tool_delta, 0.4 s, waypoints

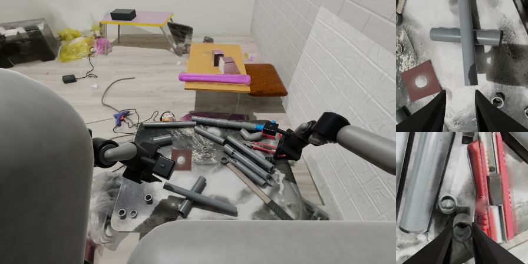R 277 580 419, -28 95 16, 49 0 87, 20. L -113 486 289, 44 90 9, -40 28 -87, 30. Base. Camera 611, -1 73 68, 100 2 0

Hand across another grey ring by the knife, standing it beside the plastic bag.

R517496465504503502495 L522477502520525495506 B500500500
